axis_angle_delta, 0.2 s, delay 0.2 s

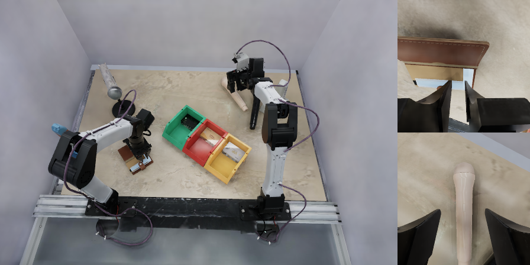R 588 -207 92, 69 41 -59, 50 -86 -1, 74. L 214 208 24, 4 15 -99, 63 -77 -9, 18. Camera -164 -41 950, 48 1 -88, 2 -100 1

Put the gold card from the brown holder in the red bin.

right position: 0.2 0.0 -4.4; gripper: 7.4
left position: 0.2 0.0 0.5; rotation: 0.13 0.99 0.02 0.2; gripper: 1.8
